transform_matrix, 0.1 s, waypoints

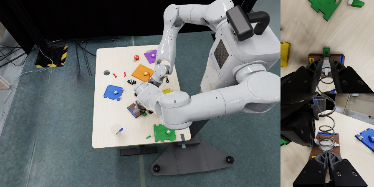R 370 -70 28, 55 44 -71, 64 -77 1, 0. L 377 -7 36, 3 -7 -100, 82 58 -2, 16. Camera 428 470 1071, -4 -50 -86, -100 9 0
right matrix: 0.541 0.639 0.547 0.370 0.458 -0.769 0.445 -0.070 0.705 0.010 -0.709 0.028; gripper: 0.000
left matrix: -0.577 0.816 0.028 0.377 0.814 0.578 -0.066 -0.007 -0.070 -0.015 -0.997 0.036; gripper: 0.016

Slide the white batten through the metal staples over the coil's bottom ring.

right matrix: 0.541 0.639 0.547 0.370 0.458 -0.769 0.445 -0.069 0.705 0.010 -0.709 0.029
left matrix: -0.578 0.816 0.031 0.376 0.812 0.578 -0.075 -0.007 -0.079 -0.018 -0.997 0.036; gripper: 0.022
